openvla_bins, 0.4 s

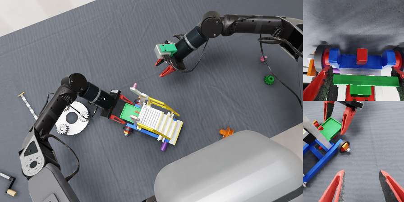R 36 -118 824, -66 49 57, -33 -87 37, 42. L -100 42 884, 65 42 63, 37 -90 22, 69. Camera 923, 0 -23 -97

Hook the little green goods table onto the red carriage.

128 128 128 128 128 128 118 121 124 121 127 128 128 192
